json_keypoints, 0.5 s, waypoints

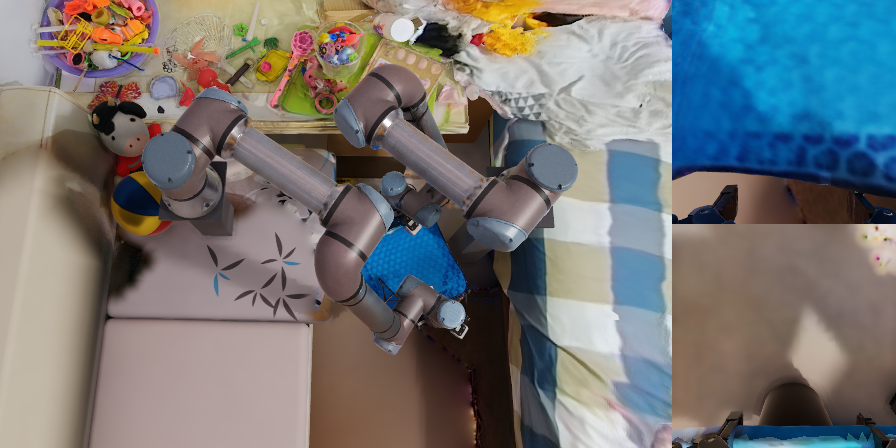R 13 -148 207, -28 -10 -96, 34 -94 0, 88. L -263 -261 214, 7 3 -100, 46 -89 1, 87. Camera -435 43 2004, 26 1 -97, 2 -100 0
{"right": {"points": [45.7, -135.3, 322.0, -5.6, -97.1, 207.2, 30.8, -198.3, 207.6]}, "left": {"points": [-271.4, -264.0, 333.6, -238.5, -308.2, 214.3, -288.0, -213.0, 213.6]}}

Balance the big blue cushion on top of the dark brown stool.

{"right": {"points": [42.5, -137.4, 316.2, -10.1, -99.7, 201.7, 26.2, -201.0, 202.2]}, "left": {"points": [-263.0, -262.4, 322.2, -228.6, -305.4, 202.8, -278.8, -210.5, 202.4]}}
